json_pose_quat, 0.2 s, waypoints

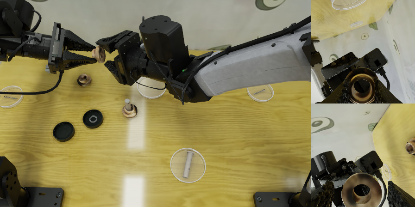R 313 130 156, 50 82 -27, -27 -16 -95, 57. L 313 163 150, 9 -95 -31, 95 -2 32, 28. Camera -86 1 564, 54 2 -84, 2 -100 0
{"right": {"position": [0.313, 0.130, 0.156], "rotation": [0.591, -0.751, 0.270, -0.118], "gripper": 0.057}, "left": {"position": [0.313, 0.163, 0.150], "rotation": [0.496, 0.640, 0.495, -0.314], "gripper": 0.028}}

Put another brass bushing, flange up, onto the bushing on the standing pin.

{"right": {"gripper": 0.054}, "left": {"rotation": [0.497, 0.640, 0.494, -0.314], "gripper": 0.000}}
